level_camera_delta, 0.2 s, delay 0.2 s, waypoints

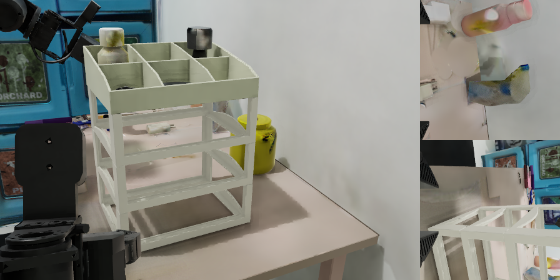R -139 302 402, -19 46 87, 98 1 21, 53. L -193 238 1019, 79 57 22, 24 3 -97, 108. Camera 374, 1 37 93, 100 -2 0

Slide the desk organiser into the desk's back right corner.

R522500518498485497501
